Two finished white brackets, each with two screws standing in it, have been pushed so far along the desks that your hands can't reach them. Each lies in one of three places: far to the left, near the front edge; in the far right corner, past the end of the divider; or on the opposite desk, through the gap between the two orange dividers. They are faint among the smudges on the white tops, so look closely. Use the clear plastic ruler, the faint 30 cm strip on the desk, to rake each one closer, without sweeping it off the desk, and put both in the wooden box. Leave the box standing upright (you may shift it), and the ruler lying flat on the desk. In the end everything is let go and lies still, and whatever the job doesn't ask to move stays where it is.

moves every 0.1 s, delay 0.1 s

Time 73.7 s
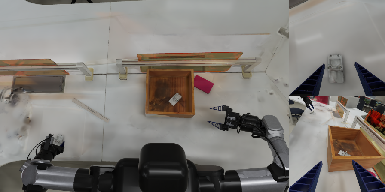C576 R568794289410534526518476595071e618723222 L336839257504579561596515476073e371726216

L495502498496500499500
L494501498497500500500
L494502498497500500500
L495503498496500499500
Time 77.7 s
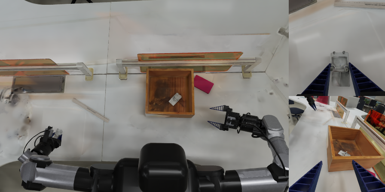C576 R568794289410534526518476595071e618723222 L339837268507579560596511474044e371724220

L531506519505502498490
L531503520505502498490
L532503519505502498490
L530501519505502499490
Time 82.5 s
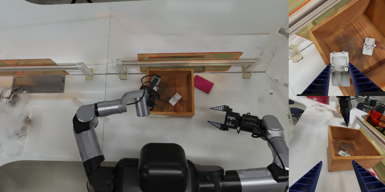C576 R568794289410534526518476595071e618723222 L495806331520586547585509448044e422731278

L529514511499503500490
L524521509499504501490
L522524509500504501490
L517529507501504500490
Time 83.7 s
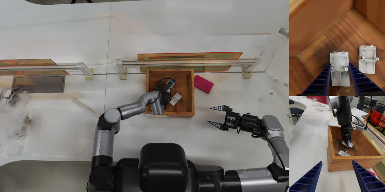C576 R568794289410534526518476595071e618723222 L513836335526584547578511438044e444749274

L499513500
L498514500
L499509500
L498508500
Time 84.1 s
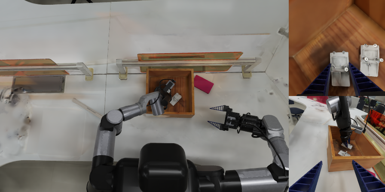C576 R568794289410534526518476595071e618723222 L513840335526584547578511438044e445751273

L500508500
L499509499
L499508500
L499508501
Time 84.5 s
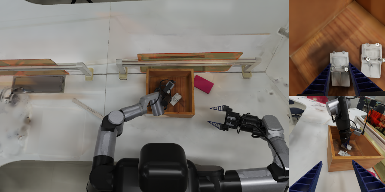C576 R568794289410534526518476595071e618723222 L513843335526584547578511438044e447753272

L499508500
L498506500
L499504500500500500518
L499502500500500500518
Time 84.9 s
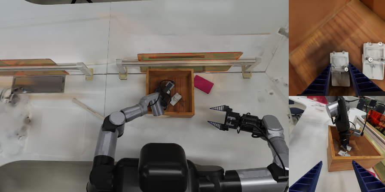C576 R568794289410534526518476595071e618723222 L513845336525584547578511438044e448754272

L499501499500500500516
hold
hold
hold
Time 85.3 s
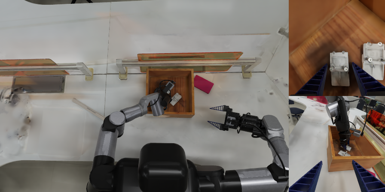C576 R568794289410534526518476595071e618723222 L513845335526584547578511438060e447753272

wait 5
L501481500
L501461500
L505448502
L505448500
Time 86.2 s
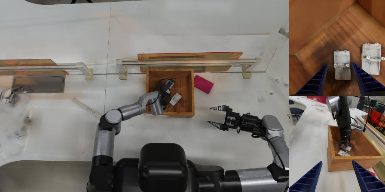C576 R568794289410534526518476595071e618723222 L511834335525585547578512439060e443748275

L504449500
L504449500
L504449500
L504449501e494482505
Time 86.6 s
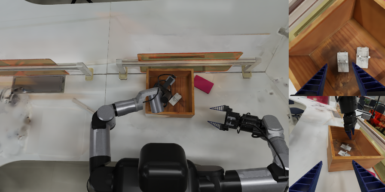C576 R568794289410534526518476595071e618723222 L512814335525585547578511439060e438739278

L504469501e497492502
L504489500
hold
hold
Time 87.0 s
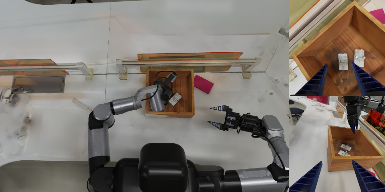C576 R568794289410534526518476595071e618723222 L512806336525584547578511438060e437735279

hold
hold
hold
hold
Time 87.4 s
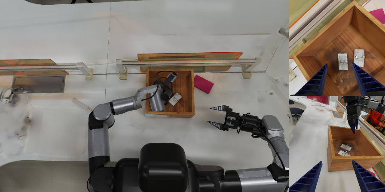C576 R568794289410534526518476595071e618723222 L512806335525584547578511438060e437735279

hold
hold
hold
hold
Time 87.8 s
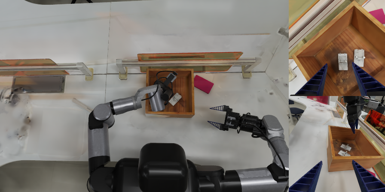C576 R568794289410534526518476595071e618723222 L512806335525584547578511438060e437735279

hold
hold
hold
hold
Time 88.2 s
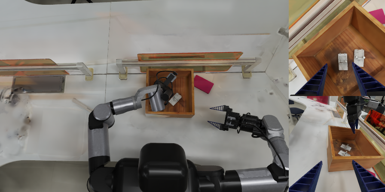C576 R568794289410534526518476595071e618723222 L512806335526584547578511438060e437735279

done
